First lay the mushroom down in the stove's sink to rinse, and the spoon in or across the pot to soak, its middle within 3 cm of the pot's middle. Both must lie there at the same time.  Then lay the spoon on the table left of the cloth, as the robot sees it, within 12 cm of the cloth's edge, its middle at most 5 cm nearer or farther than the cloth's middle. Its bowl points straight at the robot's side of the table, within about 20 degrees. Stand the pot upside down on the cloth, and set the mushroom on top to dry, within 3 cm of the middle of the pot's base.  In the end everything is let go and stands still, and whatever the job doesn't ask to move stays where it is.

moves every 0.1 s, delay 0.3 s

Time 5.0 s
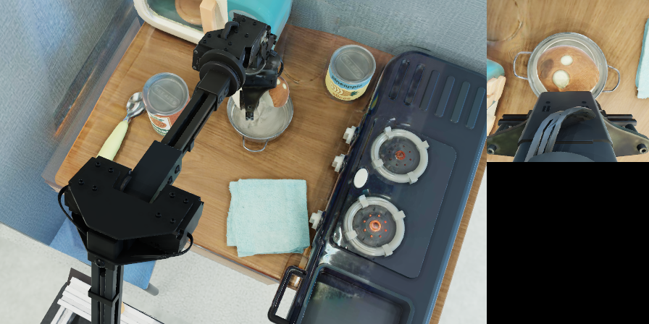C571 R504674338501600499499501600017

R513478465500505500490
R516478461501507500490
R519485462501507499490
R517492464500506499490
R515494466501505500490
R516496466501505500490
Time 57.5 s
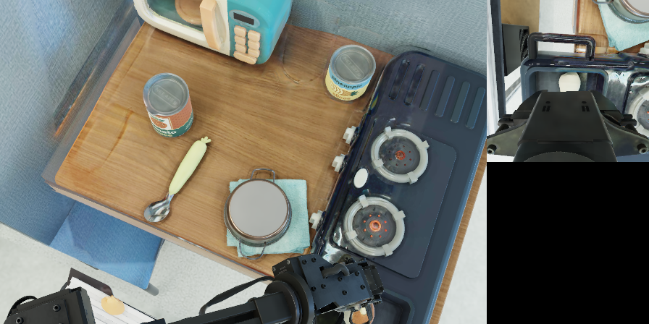C571 R528672267501600500467501406040

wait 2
R499513501
R498525503
R498530504
R495532504
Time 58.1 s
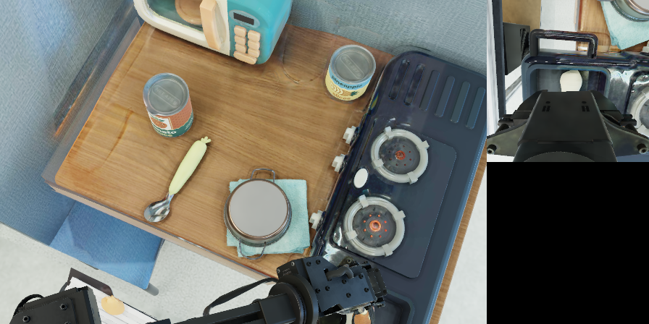C571 R529672266500600500467500406040

R496524503
R496515501
R497509502
R498506502
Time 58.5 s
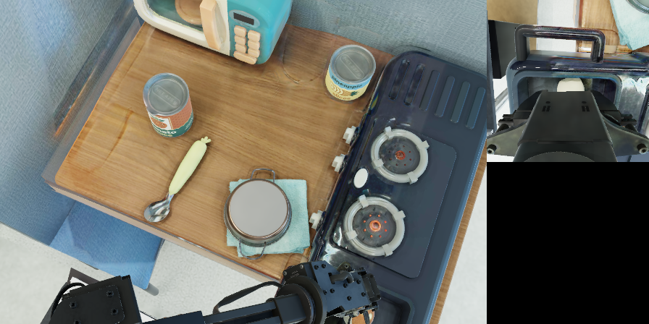C571 R529682266501600500466501406040

R499504502500500500470
R499502502500500499470
R498502502500499499483
R498501502500499500493
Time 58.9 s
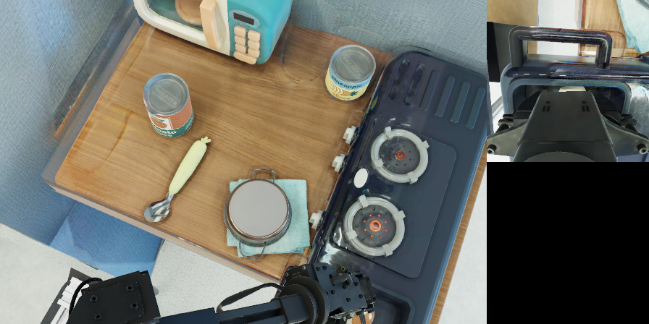C571 R529686266500600500466500406033

R498501502500500500493
R499501502500500500494
R498484502
R498467501
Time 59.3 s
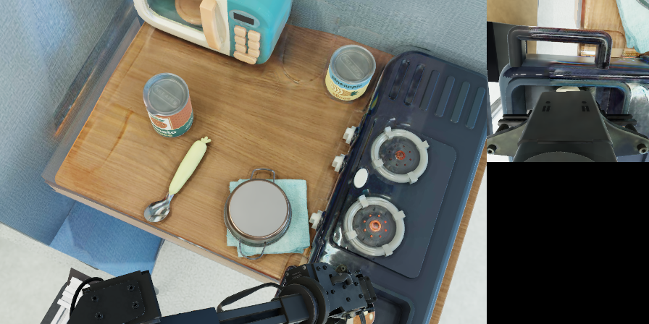C571 R529686266500600500466501406016

R500456502
R503453503501500496490
R503471502501500496490
R502490501500500497504
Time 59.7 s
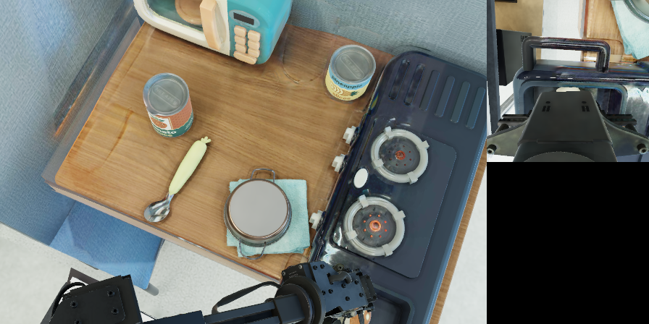C571 R527680266496600500466499406016

hold
R500499501499499500490
hold
R500498500500500499504
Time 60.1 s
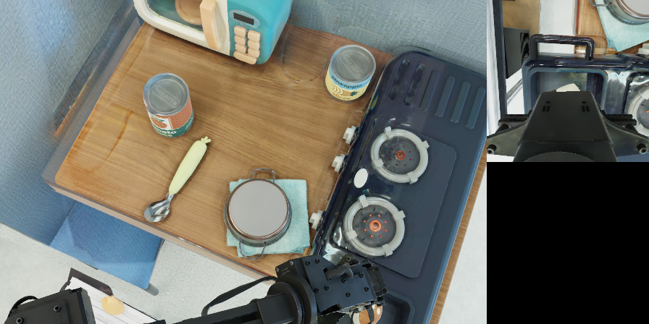C571 R528670267499600501465501406016

hold
R500499501500500499490
R491493512
R482488522499500500504
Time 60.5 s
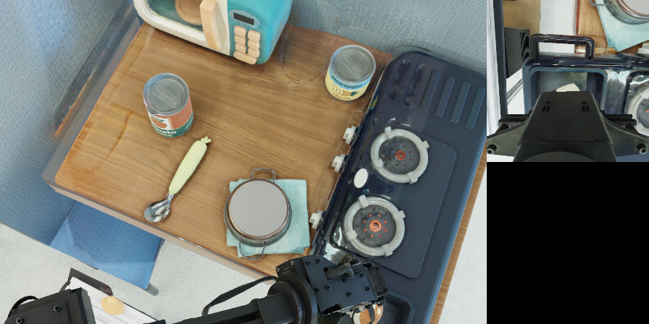C571 R528670267499600501466501406016

R481487524
R480491526500497498490
R477495528
R478497526500497499504
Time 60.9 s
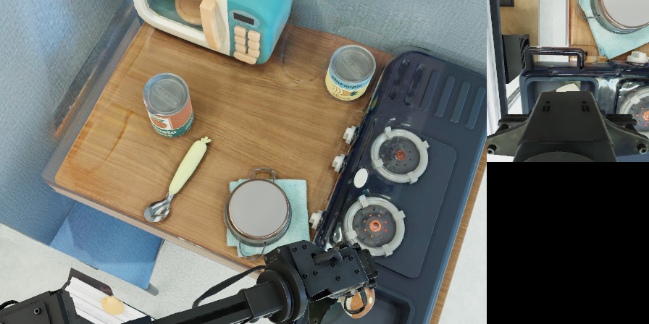C571 R524667272499600501463500407016

R477498526500496500500
R475499527
R477499526
R477501525
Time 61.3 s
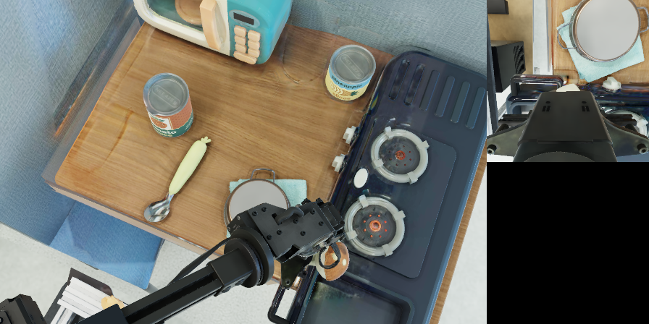C571 R517665282500600501463501407016

R476503527500498499490
R478504525
R483513518500497499504
R488520513
